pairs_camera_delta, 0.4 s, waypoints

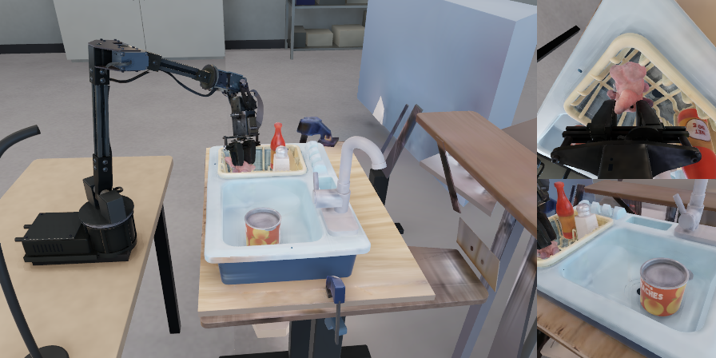R -54 -42 930, 8 99 14, 69 -16 70, 20. Camera 530, 0 -86 -51

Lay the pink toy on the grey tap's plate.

position x=+0 y=-25 z=-15 rotation rx=+1.2 ry=-0.9 rz=-1.2 grip=-20
